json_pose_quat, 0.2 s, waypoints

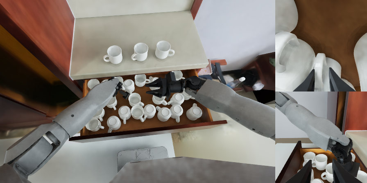R 424 -25 327, 1 100 0, 100 -1 -1, 30. L 565 171 56, 31 14 -94, -79 59 -17, 21. Base. Head -6 66. Camera 166 53 897, 40 -4 -92, -10 -99 0
{"right": {"position": [0.424, -0.025, 0.327], "rotation": [0.499, -0.505, -0.497, -0.499], "gripper": 0.030}, "left": {"position": [0.565, 0.171, 0.056], "rotation": [0.173, -0.451, 0.875, -0.007], "gripper": 0.021}, "base": [0.000, 0.000, 0.000], "head": [-0.099, 1.153]}

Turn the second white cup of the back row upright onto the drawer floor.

{"right": {"gripper": 0.032}, "left": {"position": [0.563, 0.173, 0.050], "rotation": [0.165, -0.458, 0.874, 0.015], "gripper": 0.022}, "base": [0.000, 0.000, 0.001], "head": [-0.099, 1.156]}
